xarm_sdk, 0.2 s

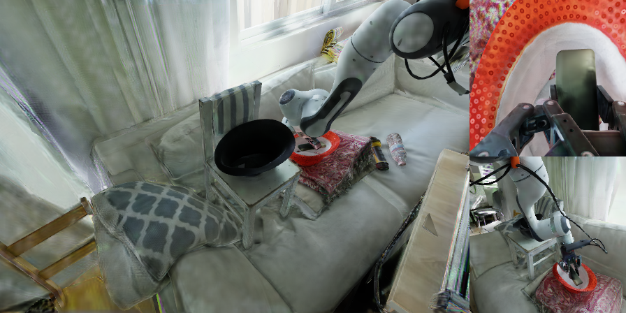R 574 -247 163, -25 -44 -86, -88 47 1, 44. Camera 269 573 884, 52 -51 -69, -74 -67 -7
arm.set_servo_cartesian([573.6, -247.4, 162.7, 179.5, -30.5, -117.9])
arm.set_gripper_position(417)

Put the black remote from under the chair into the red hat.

arm.set_servo_cartesian([583.7, -242.8, 144.9, 178.4, -29.9, -117.2])
arm.set_gripper_position(34)
